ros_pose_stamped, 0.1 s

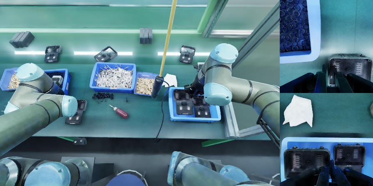R 380 -267 96, 0 0 -100, -2 -100 0, 3. L 345 410 29, 0 0 -100, 0 -100 0, 15. Camera 65 -3 753, 44 1 -90, 2 -100 -1
right_pose: {position: {x: 0.3798, y: -0.2672, z: 0.0960}, orientation: {x: 1.000, y: -0.009, z: -0.001, w: 0.002}}
right_gripper: {position: 0.0033}
left_pose: {position: {x: 0.3452, y: 0.4100, z: 0.0287}, orientation: {x: -1.000, y: -0.002, z: 0.002, w: 0.001}}
left_gripper: {position: 0.0154}

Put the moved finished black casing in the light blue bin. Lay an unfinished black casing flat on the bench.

right_pose: {position: {x: 0.3793, y: -0.2665, z: 0.0558}, orientation: {x: 1.000, y: -0.008, z: -0.003, w: 0.001}}
right_gripper: {position: 0.0005}
left_pose: {position: {x: 0.3449, y: 0.4101, z: 0.0383}, orientation: {x: -1.000, y: -0.002, z: 0.002, w: 0.001}}
left_gripper: {position: 0.0310}
